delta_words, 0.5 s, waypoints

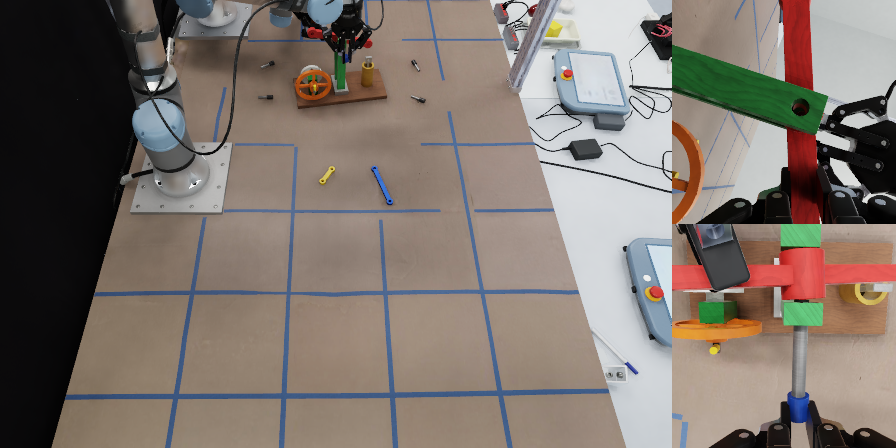R 28 817 1030, 0 100 -4, 99 1 16, 15. L -36 808 1123, 48 9 -87, 33 -94 8, 20. Camera 1018, 0 86 51, 100 0 0

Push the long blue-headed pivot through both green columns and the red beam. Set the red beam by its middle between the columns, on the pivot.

R right 1 down 1 near 5 tipaway 0 close 15 L up 1 tipaway 0 close 20
